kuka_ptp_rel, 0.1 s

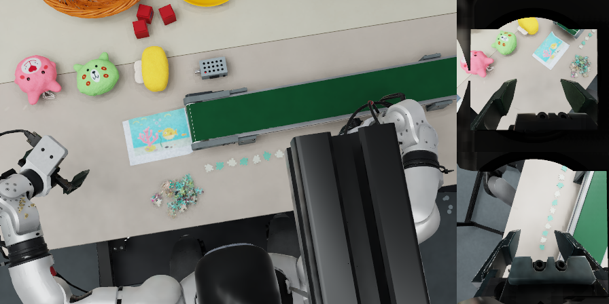R joints -82 -89 98 30 48 -39 85, 225 -263 108, -11 41 -91, 97 26 -1, 59. L joints -61 95 -46 18 -47 28 -71, 300 279 155, 40 -49 -77, -77 -64 1, 76. Camera 89 7 1240, 15 -3 -99, -18 -98 0

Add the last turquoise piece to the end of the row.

END
